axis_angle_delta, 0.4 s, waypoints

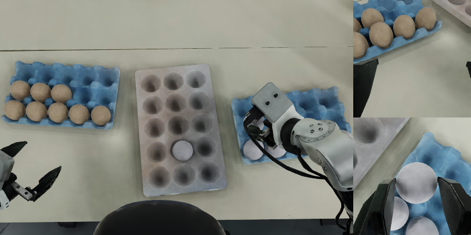R 296 -159 86, 47 38 -80, 67 -74 4, 38. L 213 254 101, 73 -48 -47, -54 -84 1, 81. Camera 65 -3 725, 35 0 -94, 1 -100 0

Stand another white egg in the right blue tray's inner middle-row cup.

right position: -0.5 0.2 -2.6; rotation: 0.28 0.96 0.05 0.2; gripper: 2.6
left position: 0.0 0.0 0.0; gripper: 8.2
